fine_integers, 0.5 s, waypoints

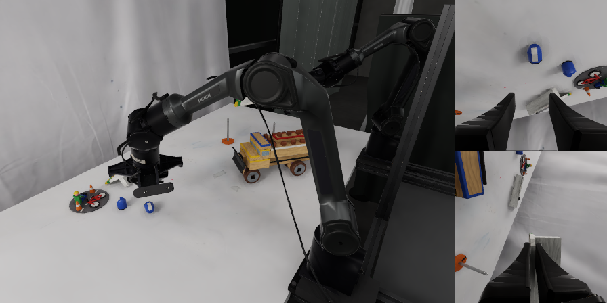R 343 -55 233, 71 63 -32, 16 30 94, 5. L 448 346 107, 45 -30 -84, 60 80 4, 41. Camera -47 715 497, 50 -73 -47, -83 -56 0
34312,-5539,23300,7766,20474,13978,502,44768,34595,10674,8313,24430,-1950,4119

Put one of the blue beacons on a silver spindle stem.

34310,-5541,23294,7779,20473,13983,0,44608,35558,7536,7525,25032,-1960,4244
